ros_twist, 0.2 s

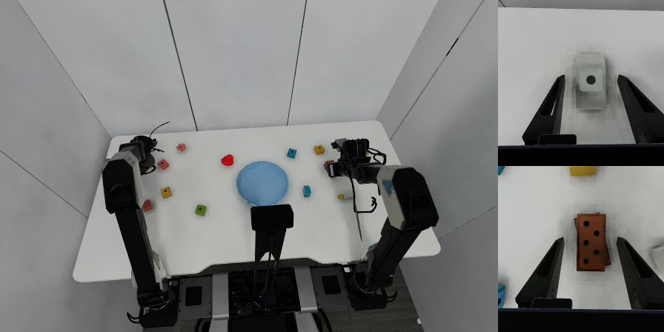R 390 -303 45, 63 9 -77, 15 -99 0, 58. L 385 497 28, 0 71 -71, 100 1 2, 60. Camera -151 44 878, 56 -3 -83, -7 -100 -1

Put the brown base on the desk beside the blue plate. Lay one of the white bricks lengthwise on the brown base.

right_twist: {linear: {x: 0.016, y: 0.000, z: -0.026}, angular: {x: 0.00, y: 0.00, z: 0.00}}
right_gripper: {position: 0.053}
left_twist: {linear: {x: 0.002, y: 0.019, z: -0.027}, angular: {x: 0.00, y: 0.00, z: 0.00}}
left_gripper: {position: 0.055}
